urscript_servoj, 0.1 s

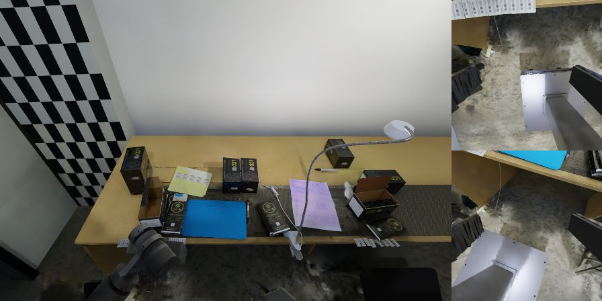R joints 74 -105 -112 -103 -34 60 15, 275 -86 144, 58 22 -79, 37 -93 0, 96. L joints 79 106 -58 -95 20 111 -40, 379 202 146, 18 -1 -98, -7 -100 0, 96. Torso joints 204. Base. Camera 59 0 953, 75 -1 -66, 0 -100 1
servoj([1.2995, -1.8244, -1.9592, -1.7898, -0.6012, 1.0461, 0.2586]) # right
rq_move(1) # right
servoj([1.3724, 1.8419, -1.0131, -1.6638, 0.3523, 1.9317, -0.6907]) # left
rq_move(0) # left
set_torso([0.204])
set_base([0.000, 0.000, 0.0000])

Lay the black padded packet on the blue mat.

rq_move(0) # right
set_base([0.010, 0.000, 0.0000])
